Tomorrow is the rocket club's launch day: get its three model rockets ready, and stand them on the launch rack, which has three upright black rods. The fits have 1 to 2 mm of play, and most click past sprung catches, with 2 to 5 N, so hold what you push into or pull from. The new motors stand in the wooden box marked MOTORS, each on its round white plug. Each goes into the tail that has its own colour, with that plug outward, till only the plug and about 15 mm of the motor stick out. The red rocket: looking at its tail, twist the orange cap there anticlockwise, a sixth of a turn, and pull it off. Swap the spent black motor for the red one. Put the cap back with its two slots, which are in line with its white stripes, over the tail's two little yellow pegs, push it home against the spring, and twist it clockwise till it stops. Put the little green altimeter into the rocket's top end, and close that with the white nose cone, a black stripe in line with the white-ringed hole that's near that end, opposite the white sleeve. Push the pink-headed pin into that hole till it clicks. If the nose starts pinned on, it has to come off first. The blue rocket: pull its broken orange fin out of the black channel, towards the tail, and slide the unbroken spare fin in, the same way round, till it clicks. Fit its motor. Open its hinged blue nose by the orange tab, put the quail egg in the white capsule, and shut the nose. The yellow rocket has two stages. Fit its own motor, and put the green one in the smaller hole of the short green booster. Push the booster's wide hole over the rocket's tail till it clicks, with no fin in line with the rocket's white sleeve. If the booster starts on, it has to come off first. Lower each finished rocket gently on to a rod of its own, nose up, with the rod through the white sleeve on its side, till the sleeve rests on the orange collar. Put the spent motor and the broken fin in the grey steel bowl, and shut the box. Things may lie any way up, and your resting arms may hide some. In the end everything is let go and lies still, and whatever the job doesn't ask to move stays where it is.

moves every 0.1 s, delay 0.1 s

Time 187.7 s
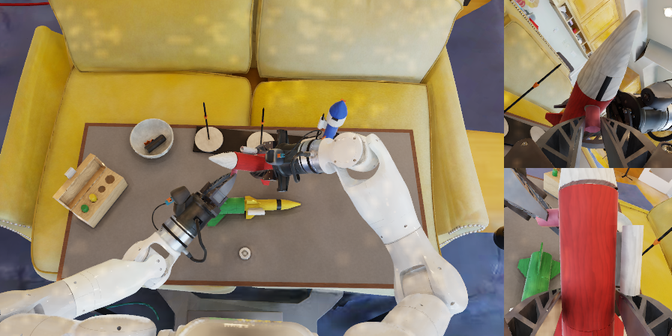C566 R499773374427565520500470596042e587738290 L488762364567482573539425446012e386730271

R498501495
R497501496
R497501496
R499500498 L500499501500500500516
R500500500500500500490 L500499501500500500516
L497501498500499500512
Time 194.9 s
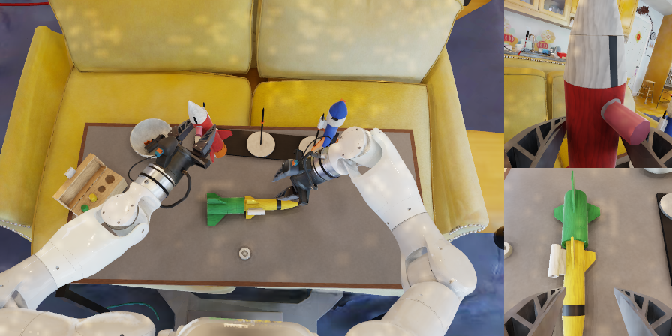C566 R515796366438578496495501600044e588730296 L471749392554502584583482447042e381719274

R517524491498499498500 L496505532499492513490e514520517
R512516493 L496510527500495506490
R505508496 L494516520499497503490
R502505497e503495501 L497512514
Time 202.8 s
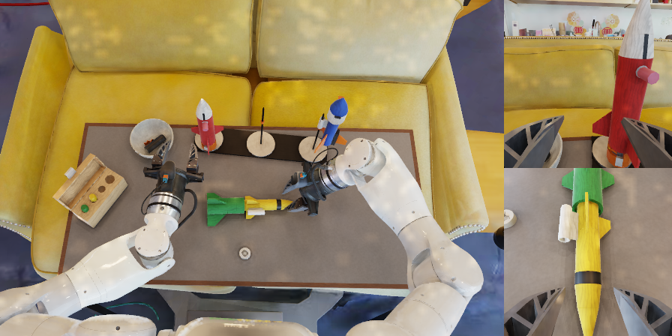C566 R523806362441580493493504600044e591729294 L450775389505515599600500495053e388733271

L464518472497472499493e523532488
L459518472497471499491
L456517473498470499494
L455520472498471499491
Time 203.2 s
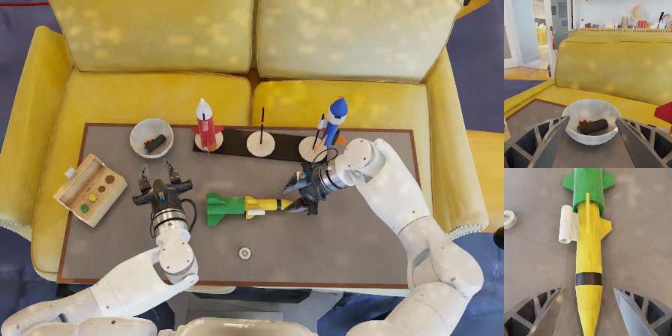C566 R523806361441580493493504600044e591728294 L432782378464519591593499537042e397745267

L452521471498471499493e534529482
Re502494503 L449522469498471499495e541531473
Re502494503 L445523465497471498500
L451519470497477499500
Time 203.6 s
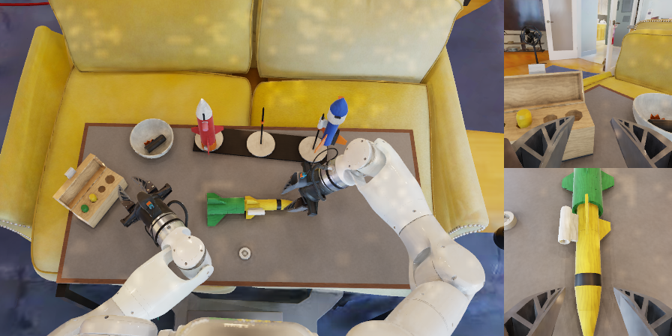C566 R523806362440580493493504600044e591728295 L413790366431522569570499571034e410756260

L459516474498482500500e528513484
L472511482499488500500e523510487
L483508487499493500500
L492502494500497500500
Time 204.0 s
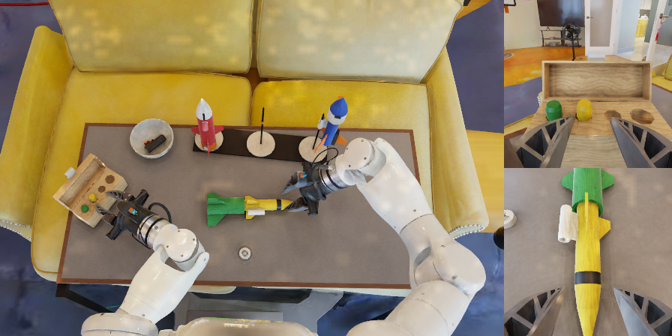C566 R523806362441580493493504600044e591727295 L399795358418524552554501584033e420760254

L497501498e506502497
Le506502497
hold
hold
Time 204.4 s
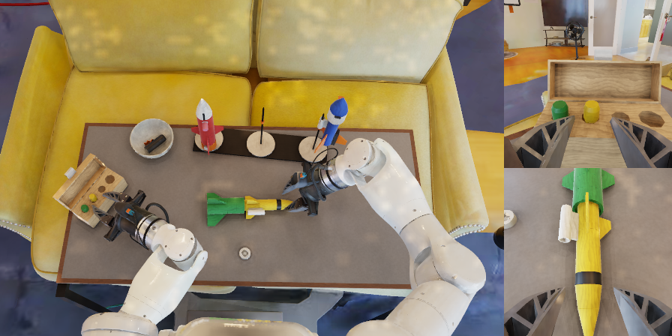C566 R523806361441580493493504600044e591727295 L397796357417524550552501586033e421761253

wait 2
R497504500 L497501501
R494508499 L494502503
R491512497 L491503505e514504496
R492513496 L490501507e518506495
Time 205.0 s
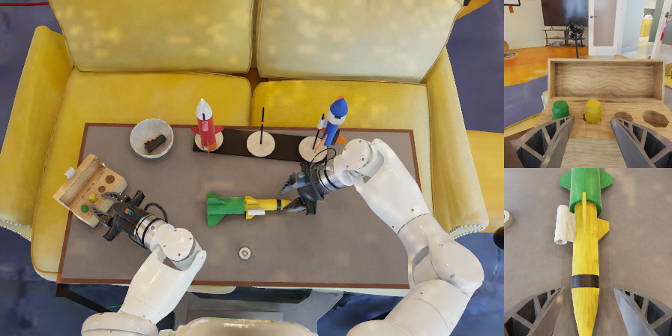C566 R521808362441580494494503600044e591728295 L396797358417524550552501585033e422761252

R493511496 L490504502
R495509497 L492502502
R496507498 L496501502e515504497
R496507498 L496500503e519505496
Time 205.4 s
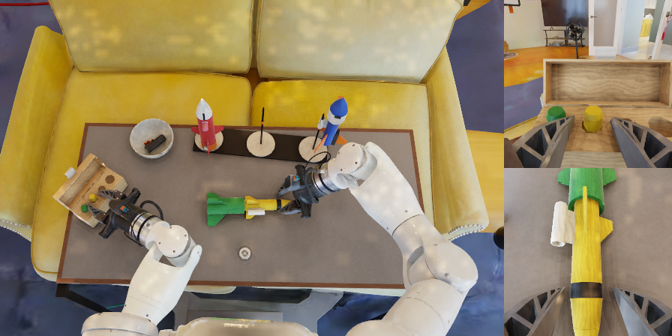C566 R519811361441580494493503600044e589729296 L393797360417524550552501585033e426762251

R496507498 L495503500
R495508497 L493501501
R496507497 L496501503
R498504497500500499460 L497500502500500500466e511502500
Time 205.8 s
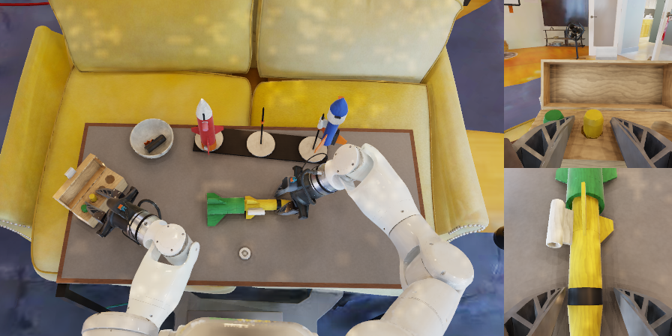C566 R517813361441580494494503600044e588730296 L391798361417524550552501586033e430763250

R500503498500500499460 L499499502500500500466e511502499
R499501498500499500471 L499501499500499500481
R499501498500499500472 L500501499500500500483
R499501498499500500472 L500501499500500500483
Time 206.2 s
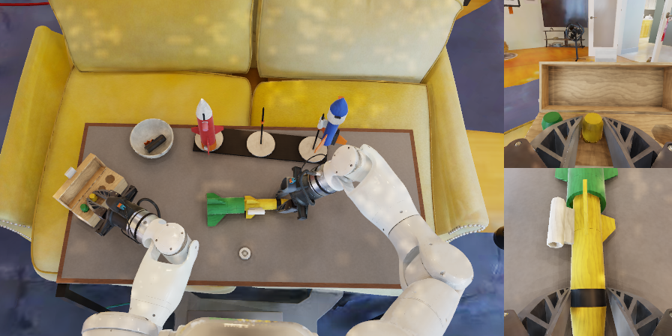C566 R517814361441581494493503600030e588730296 L391798361417524550552501586017e433764249

R499501498 L500501500500500500483
R499501498
R500501498
R500501498
R500501498
R500501498
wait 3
R500497499 L500496500
R500493499 L500491500
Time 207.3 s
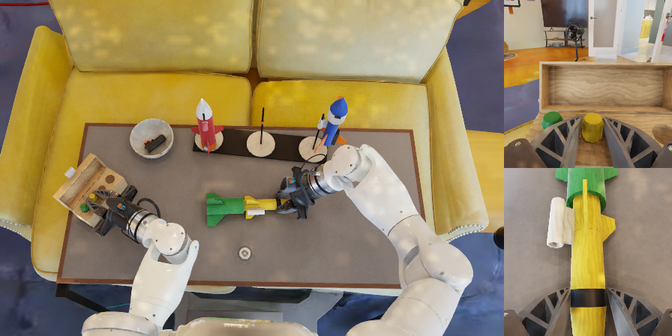C566 R517814361441580494494503600030e587730296 L391798361417523550552501586017e433764249

R500483501 L500483500
R499474503 L499478500e512501495
R507466507 L499475500e515502494
R517465507 L499475499
